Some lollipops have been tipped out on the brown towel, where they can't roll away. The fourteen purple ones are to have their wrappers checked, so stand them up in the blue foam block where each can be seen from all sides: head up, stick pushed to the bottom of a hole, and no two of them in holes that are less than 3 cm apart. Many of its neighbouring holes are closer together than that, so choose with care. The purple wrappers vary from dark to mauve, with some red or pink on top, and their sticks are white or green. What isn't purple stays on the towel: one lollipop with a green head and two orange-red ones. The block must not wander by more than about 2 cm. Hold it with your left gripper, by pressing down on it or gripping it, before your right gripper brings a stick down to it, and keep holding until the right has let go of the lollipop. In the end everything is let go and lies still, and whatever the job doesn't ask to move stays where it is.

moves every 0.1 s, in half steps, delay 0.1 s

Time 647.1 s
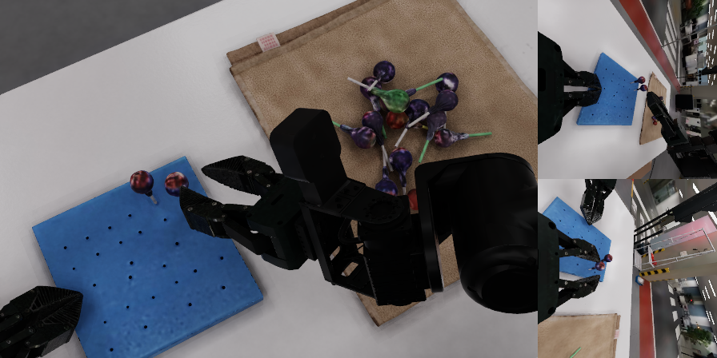C566 R478667325430552549566522572032e603600290 L444682297552562559574502432000e431617178

R608478531475562501500 L493532483493498502500
R607482533468564503500 L493530483493498502500
R602486536465562504500e538506478 L493532483493496504500
R604486544461560503500e533502481 L493532483491496503500
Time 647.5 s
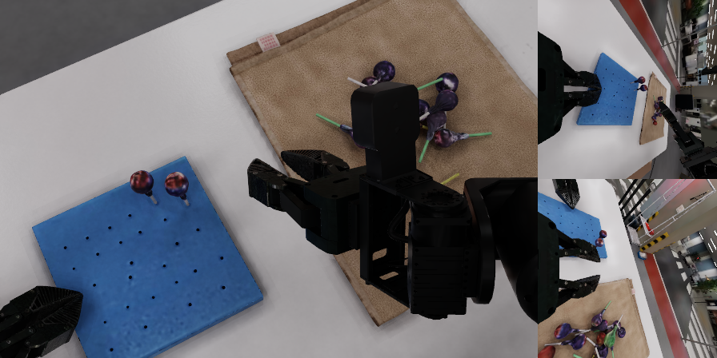C566 R501665333457565563590533528032e612598287 L444682297552562559574502432000e431617178

R602488544459560504500 L493532483493498502500
R605484553458558506500 L493530483493498502500
R602490550453554509500 L493530483491498501500
R608488558453552511500 L493532483491496503500
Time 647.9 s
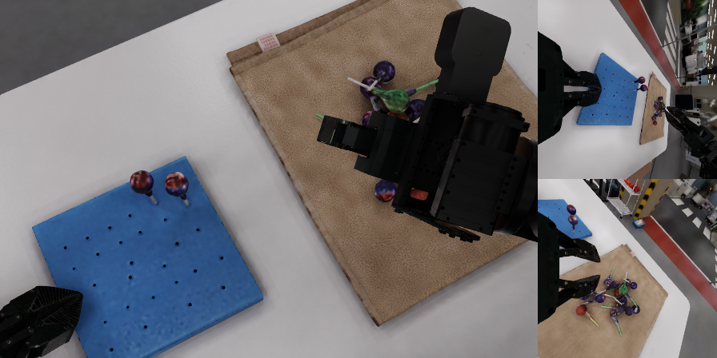C566 R523665340478585548590537476032e619595285 L444682297552562559574502432000e431617178

R608488563452550513500 L491532483493496504500
R609488569451548516500e529472494 L493532483493498502500
R609492569448544520500e521482494 L493532483493498502500
R595500558454536521500 L491532483491498501500
